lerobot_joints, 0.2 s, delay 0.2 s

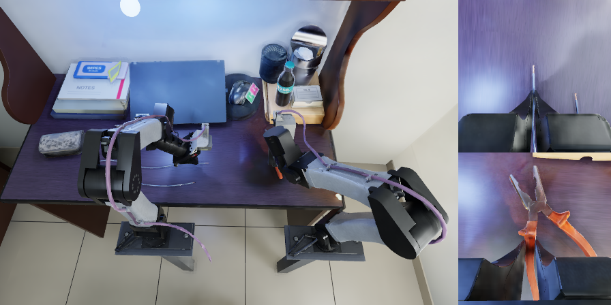R joints 39 73 29 -2 26 24, 270 -111 58, 76 5 -65, 7 -100 1, 13. L joints -2 90 44 -39 43 82, 244 151 30, 3 -68 -73, -100 -7 2, 1. Camera -162 29 858, 47 1 -88, 3 -100 0
{"right_j1.pos": 38.8, "right_j2.pos": 73.4, "right_j3.pos": 28.6, "right_j4.pos": -1.6, "right_j5.pos": 25.9, "right_j6.pos": 24.3, "right_grip.pos": 15, "left_j1.pos": -2.5, "left_j2.pos": 90.4, "left_j3.pos": 43.8, "left_j4.pos": -38.7, "left_j5.pos": 42.5, "left_j6.pos": 81.7, "left_grip.pos": 1}

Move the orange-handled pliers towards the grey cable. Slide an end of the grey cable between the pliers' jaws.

{"right_j1.pos": 37.6, "right_j2.pos": 71.9, "right_j3.pos": 24.9, "right_j4.pos": 3.9, "right_j5.pos": 5.7, "right_j6.pos": 5.1, "right_grip.pos": 0, "left_j1.pos": -2.5, "left_j2.pos": 90.4, "left_j3.pos": 43.8, "left_j4.pos": -38.7, "left_j5.pos": 42.5, "left_j6.pos": 81.6, "left_grip.pos": 0}
